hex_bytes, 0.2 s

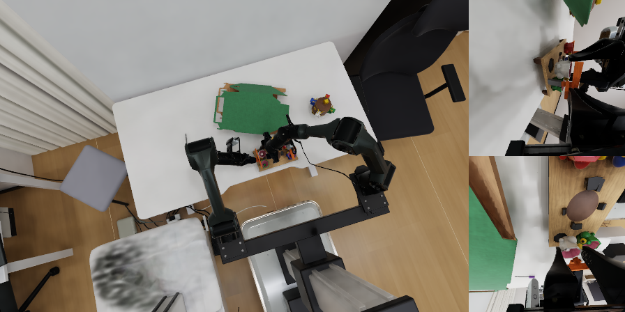R 145 1180 263, -31 94 -15, 30 -5 -95, 40. L 92 1173 228, 90 44 3, 44 -90 2, 0. Camera 1255, 0 98 21, 100 0 0

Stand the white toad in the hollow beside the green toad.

8068007FF8048007F6AA8800800800800800800FFF
